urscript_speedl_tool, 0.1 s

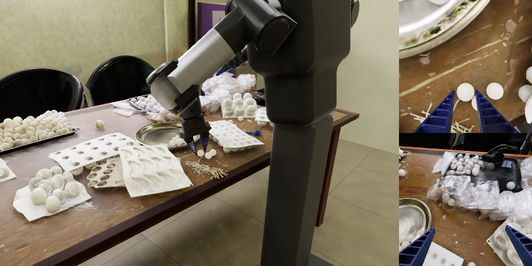R 114 288 1436, -68 54 49, 59 0 81, 103. L 2 522 1073, 20 98 5, 94 -21 28, 33. Camera 543, 0 38 92, 100 0 0

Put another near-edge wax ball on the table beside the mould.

speedl(in_tool([0.000, 0.000, 0.000, 0.00, 0.00, 0.00]), a=5) # right
rq_move(0) # right
speedl(in_tool([0.000, 0.000, 0.000, 0.00, 0.00, 0.00]), a=5) # left
rq_move(159) # left
